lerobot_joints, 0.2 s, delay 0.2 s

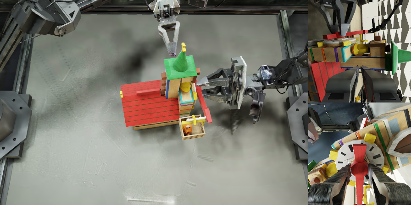R joints -35 16 67 -47 -84 -60, 70 -107 128, -16 99 0, -42 -7 -90, 26. L joints 36 52 -46 -70 111 21, 136 -32 199, -94 -23 -26, -28 4 96, 2. Camera -267 12 839, 38 0 -92, 1 -100 0
{"right_j1.pos": -35.5, "right_j2.pos": 15.7, "right_j3.pos": 66.7, "right_j4.pos": -46.8, "right_j5.pos": -83.7, "right_j6.pos": -59.7, "right_grip.pos": 47, "left_j1.pos": 36.1, "left_j2.pos": 51.5, "left_j3.pos": -45.6, "left_j4.pos": -69.6, "left_j5.pos": 111.3, "left_j6.pos": 21.3, "left_grip.pos": 3}

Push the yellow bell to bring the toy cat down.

{"right_j1.pos": -35.4, "right_j2.pos": 16.0, "right_j3.pos": 66.9, "right_j4.pos": -46.6, "right_j5.pos": -84.1, "right_j6.pos": -63.2, "right_grip.pos": 0, "left_j1.pos": 38.5, "left_j2.pos": 45.3, "left_j3.pos": -36.4, "left_j4.pos": -67.9, "left_j5.pos": 112.0, "left_j6.pos": 24.9, "left_grip.pos": 4}
